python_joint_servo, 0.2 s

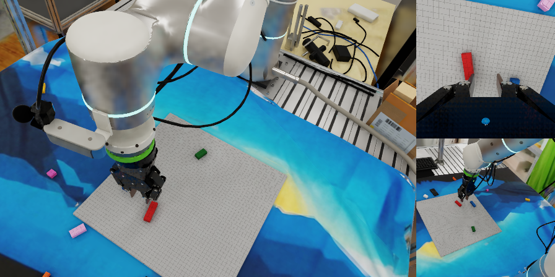R joints 6 -33 1 107 2 49 -3, 609 -29 46, 1 0 -100, 12 -99 0, 34. Camera 845 200 689, -57 -22 -79, -48 87 10
arm.servo_j([0.108, -0.584, 0.010, 1.862, 0.041, 0.863, -0.059])
arm.gripper.move(0.034)

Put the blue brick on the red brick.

arm.servo_j([0.011, -0.540, -0.003, 1.933, 0.054, 0.878, -0.055])
